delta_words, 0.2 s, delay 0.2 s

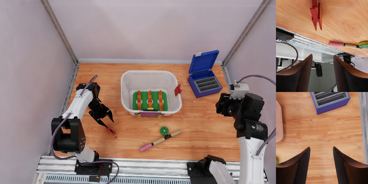R 404 709 343, 5 58 81, 100 0 -7, 44. L -174 846 302, 28 93 -25, 70 -2 71, 40. Camera 970, -1 86 51, 100 1 0

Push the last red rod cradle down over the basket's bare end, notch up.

R right 0 close 1 L left 10 down 36 near 9 tipnear 5 ccw 5 tipright 5 open 1
